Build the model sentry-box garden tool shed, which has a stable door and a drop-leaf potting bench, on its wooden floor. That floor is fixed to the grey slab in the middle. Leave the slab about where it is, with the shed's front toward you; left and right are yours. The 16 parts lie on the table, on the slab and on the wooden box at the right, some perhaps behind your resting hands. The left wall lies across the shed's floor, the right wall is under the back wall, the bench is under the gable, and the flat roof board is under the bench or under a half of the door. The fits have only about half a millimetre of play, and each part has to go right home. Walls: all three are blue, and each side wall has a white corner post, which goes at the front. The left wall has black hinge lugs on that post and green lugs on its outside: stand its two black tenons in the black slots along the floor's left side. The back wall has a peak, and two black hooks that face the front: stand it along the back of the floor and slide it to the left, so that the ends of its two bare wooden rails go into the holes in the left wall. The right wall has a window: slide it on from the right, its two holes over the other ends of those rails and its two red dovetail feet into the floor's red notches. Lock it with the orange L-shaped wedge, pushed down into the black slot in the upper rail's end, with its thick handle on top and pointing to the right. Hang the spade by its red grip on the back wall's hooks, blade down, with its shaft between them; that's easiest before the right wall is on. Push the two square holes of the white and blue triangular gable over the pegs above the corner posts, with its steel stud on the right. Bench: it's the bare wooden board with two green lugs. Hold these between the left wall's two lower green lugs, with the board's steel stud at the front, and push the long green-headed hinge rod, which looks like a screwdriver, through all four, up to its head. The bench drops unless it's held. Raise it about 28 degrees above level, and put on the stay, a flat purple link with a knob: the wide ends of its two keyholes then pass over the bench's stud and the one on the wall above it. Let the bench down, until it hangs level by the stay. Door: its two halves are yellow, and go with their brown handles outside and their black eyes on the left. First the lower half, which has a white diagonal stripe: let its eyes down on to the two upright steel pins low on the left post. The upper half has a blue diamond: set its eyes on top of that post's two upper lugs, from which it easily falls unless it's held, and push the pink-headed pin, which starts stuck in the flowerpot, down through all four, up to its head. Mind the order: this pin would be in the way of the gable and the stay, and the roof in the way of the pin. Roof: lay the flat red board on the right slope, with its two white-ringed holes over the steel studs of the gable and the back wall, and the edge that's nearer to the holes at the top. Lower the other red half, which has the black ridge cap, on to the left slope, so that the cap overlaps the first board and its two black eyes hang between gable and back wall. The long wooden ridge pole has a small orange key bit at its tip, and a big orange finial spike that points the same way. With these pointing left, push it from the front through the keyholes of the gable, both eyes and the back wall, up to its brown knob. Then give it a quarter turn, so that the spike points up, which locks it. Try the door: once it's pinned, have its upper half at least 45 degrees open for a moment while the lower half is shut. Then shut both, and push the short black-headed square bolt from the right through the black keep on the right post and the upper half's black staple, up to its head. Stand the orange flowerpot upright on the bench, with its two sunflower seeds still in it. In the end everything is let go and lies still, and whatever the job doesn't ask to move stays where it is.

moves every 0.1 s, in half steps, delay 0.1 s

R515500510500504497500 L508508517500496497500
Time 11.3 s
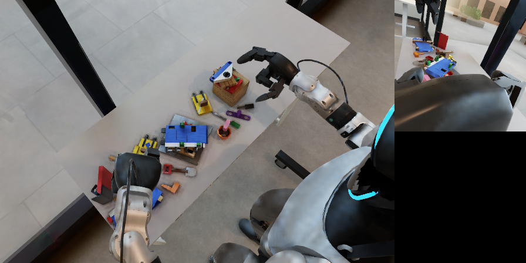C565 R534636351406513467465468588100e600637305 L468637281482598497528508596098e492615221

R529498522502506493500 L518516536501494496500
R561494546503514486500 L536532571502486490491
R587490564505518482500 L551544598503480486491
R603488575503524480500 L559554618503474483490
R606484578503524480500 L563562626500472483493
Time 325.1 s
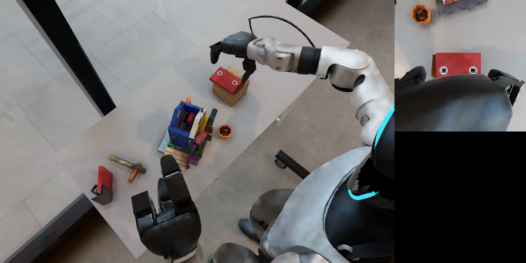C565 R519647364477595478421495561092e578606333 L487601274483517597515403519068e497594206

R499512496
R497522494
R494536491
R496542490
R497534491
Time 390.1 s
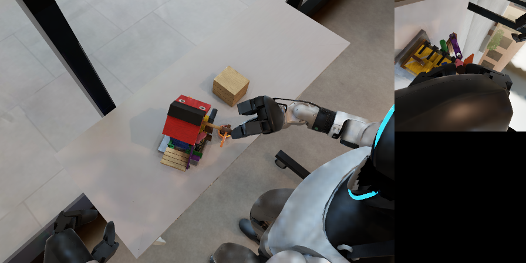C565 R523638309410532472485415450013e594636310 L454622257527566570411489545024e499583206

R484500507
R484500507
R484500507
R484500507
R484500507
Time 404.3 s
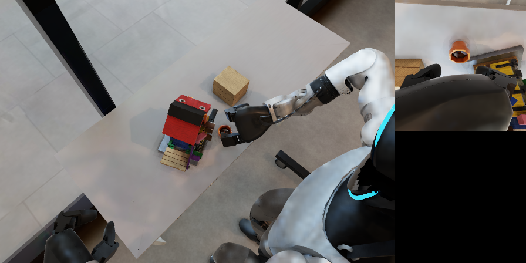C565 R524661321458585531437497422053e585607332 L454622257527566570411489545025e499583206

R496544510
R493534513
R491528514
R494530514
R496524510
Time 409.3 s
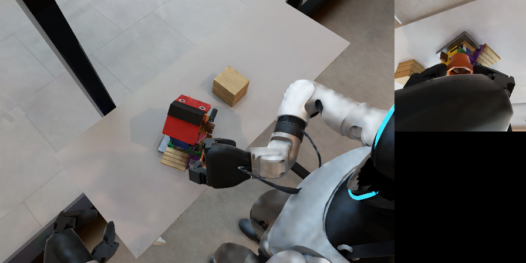C565 R506639290473583548411498454037e555619321 L454622257527566570411489545025e499583206

R412492498504526501490
R413506520503524500490
R413514528501522501490
R429528541503518500490
R445534547503516500490
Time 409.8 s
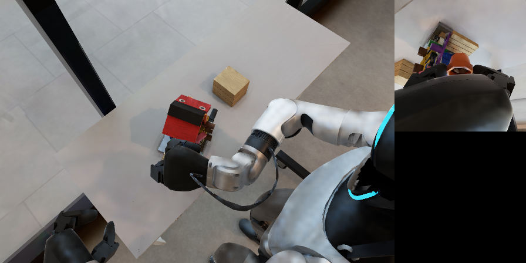C565 R486639291480582554405497469037e544619311 L454622257527566570411489545025e499583206

R471540542503510500490
R487544529
R497534514
R500522506
R500510497
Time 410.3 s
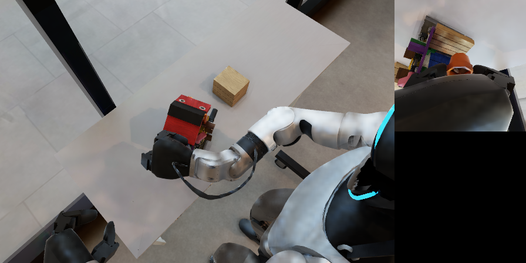C565 R481647299484581556403497476037e544621308 L454622257527566570411489545025e499583206

R500506497
R500504494
R500504494
R502504493
R500504492
R500502494
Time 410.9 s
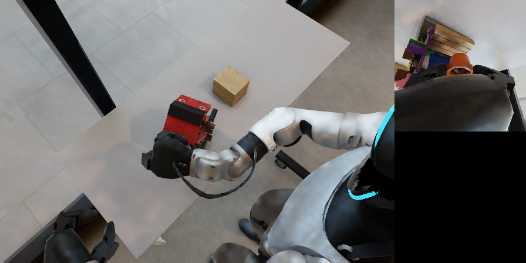C565 R481648299484581556403497475037e545622308 L454622257527566570411489545025e499583206

hold
hold
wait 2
R500506500
R500512500
R500512500
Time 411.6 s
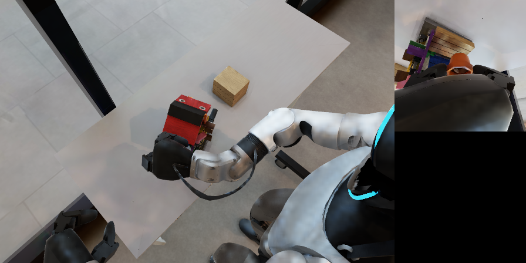C565 R481649298483581556403498475037e545622307 L454622257527566570411489545025e499583206

R499510501
R499512501
R499512501
R500512503
R501506501
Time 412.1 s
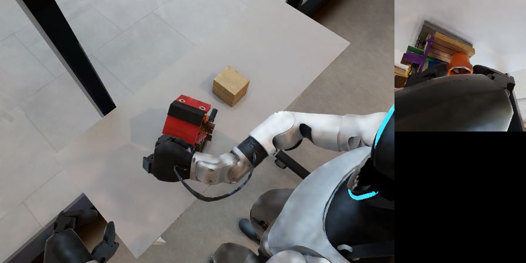C565 R481652298483581556403498474037e545624306 L454622257527566570411489545025e499583206

R501502501
hold
hold
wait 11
R500500500500502500521
R500500500500502500521
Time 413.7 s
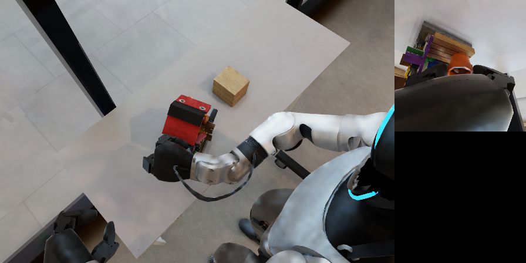C565 R481652298483581556403497474037e545624306 L454622257527566570411489545025e499583206

R500502500500502500516
R497496497500498503510
R497496497500498503508
R497496497500498503506
R497496497500498503505
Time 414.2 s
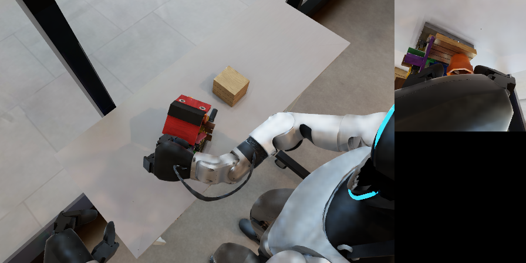C565 R481652299484581556403498476046e545624306 L454622257527566570411489545025e499583206

R497496497501500501505
R499498499500500500505
R500492497500500500505
R501484496
R505468482
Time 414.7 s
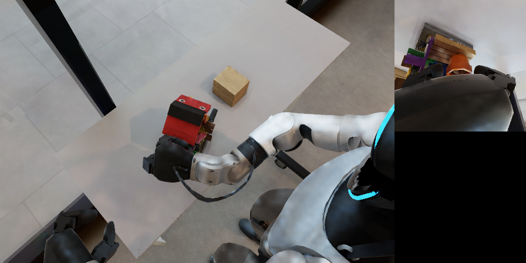C565 R481652298484582556403498475047e545624306 L454622257527566570411489545025e499583206

R505454473
R510444470
R513442473
R531432486493504504500
R547424497487510507500
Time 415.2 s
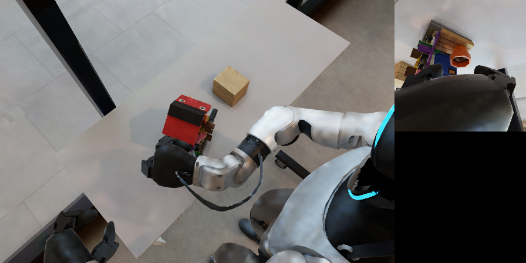C565 R484641293484581556403498475048e543619308 L454622257527566570411489545025e499583206

R569410522473516515500
R584404541464522521500
R596408565454530525500
R599410565451530527500
R603420575449532530500
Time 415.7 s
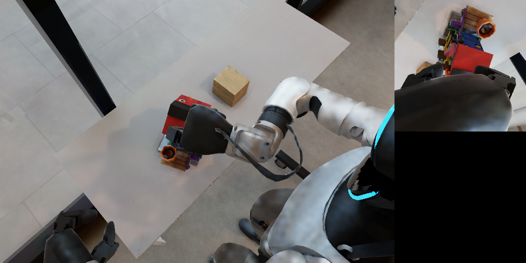C565 R500623304484590541401484496048e552612321 L454622257527566570411489545025e499583206

R608434580446532530500
R609452587444534532500
R606466587444534532500
R603486592444534532500
R600498595444534532500
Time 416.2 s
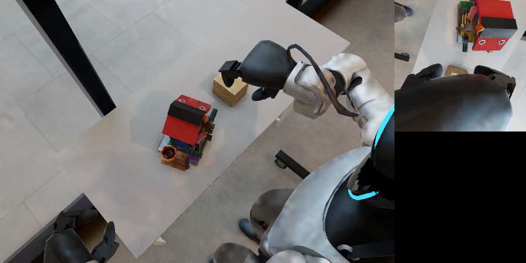C565 R522612323473595513409470529048e576608333 L454622257527566570411489545025e499583206

R595508598447532534500
R587502608457534539500
R587518616460536536500
R587534616461536532500
R582556607463532525500
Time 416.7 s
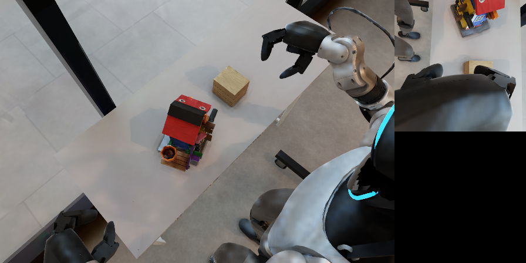C565 R546620349450585482432475569048e603623319 L454622257527566570411489545025e499583206

R575568597463528522500
R552560574473520515500
R533548554480514511500
R514524529491506506500
R505510511
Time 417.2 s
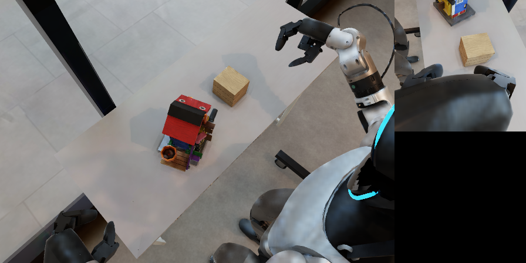C565 R558632367436573475450485585048e603627315 L454622257527566570411489545025e499583206

hold
R499496499
R499496499
R499496499
hold
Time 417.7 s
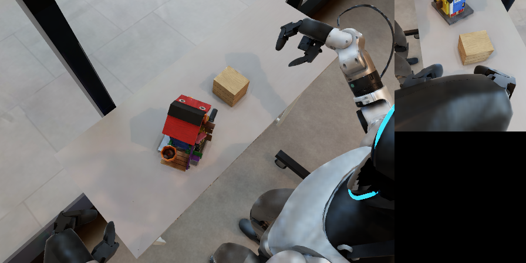C565 R558633368435572475450485586048e603627316 L454622257527566570411489545025e499583206

hold
hold
hold
hold
hold
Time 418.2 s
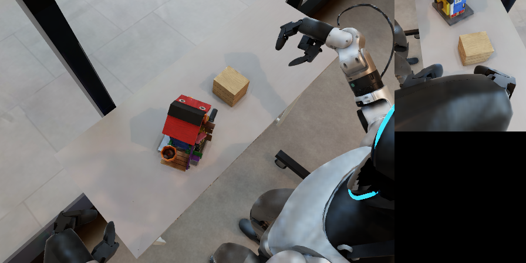C565 R558633368435572474450485585048e603627316 L454622257527566570411489545025e499583206

hold
hold
hold
hold
hold
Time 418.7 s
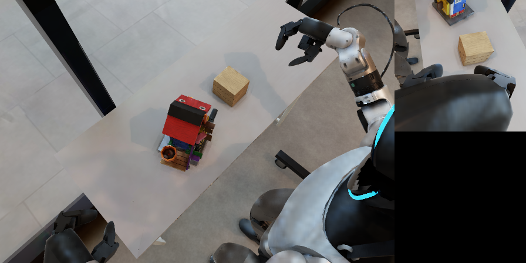C565 R558633368435572474450485585048e603627316 L454622257527566570411489545025e499583206

hold
hold
hold
hold
hold
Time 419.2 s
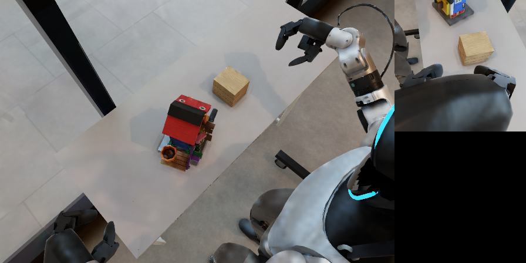C565 R558633368435572474450485585048e603627316 L454622257527566570411489545025e499583206

done
